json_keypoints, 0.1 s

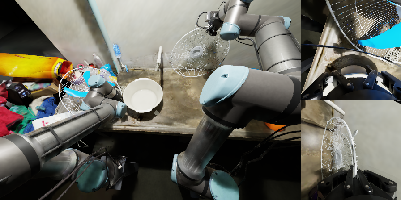R 862 -324 392, 64 4 -77, 77 0 64, 9. L 438 252 86, 12 -22 -97, 88 48 0, 87. Camera 71 -1 772, 51 8 -86, 7 -100 -5
{"right": {"points": [785.1, -329.4, 484.1, 850.5, -324.5, 382.6, 873.1, -324.4, 401.3]}, "left": {"points": [423.8, 278.8, 202.3, 485.0, 278.0, 86.0, 391.2, 226.1, 86.4]}}

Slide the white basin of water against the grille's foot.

{"right": {"points": [785.1, -329.4, 483.9, 853.9, -324.4, 385.2, 869.6, -324.4, 398.2]}, "left": {"points": [449.5, 267.1, 203.2, 510.7, 259.9, 87.1, 411.8, 218.1, 87.2]}}
